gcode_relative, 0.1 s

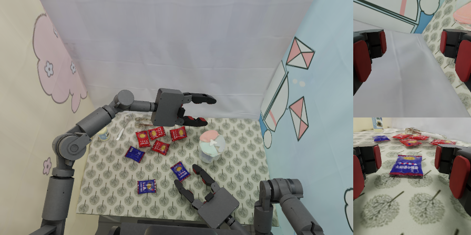R 374 -24 45, 70 68 -20, 69 -72 0, 106. L 655 -113 246, 24 -87 -42, -51 26 -82, 106. Camera 37 11 1261, 49 3 -87, 6 -100 0

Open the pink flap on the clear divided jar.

T1 G91 G1 X0.0 Y0.0 Z0.0 A0.0 B0.0 C0.0 S105.7
T2 G91 G1 X0.0 Y0.7 Z-3.1
